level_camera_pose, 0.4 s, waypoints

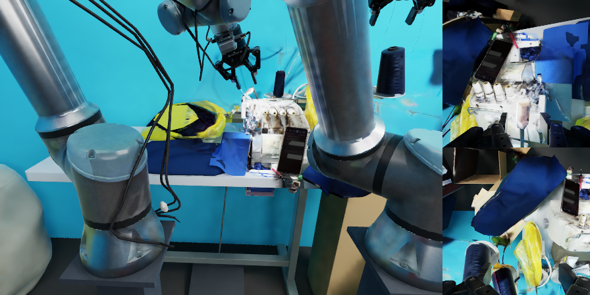R 439 -59 729, 4 88 48, -100 3 5, 88. L 80 101 802, 39 87 31, -92 34 20, 47. Camera 374, 0 37 93, 100 -1 0
R610485432504588548400503505088 L520525451539587531408534520047

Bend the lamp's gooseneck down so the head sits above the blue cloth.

L524534453539587531408534520044
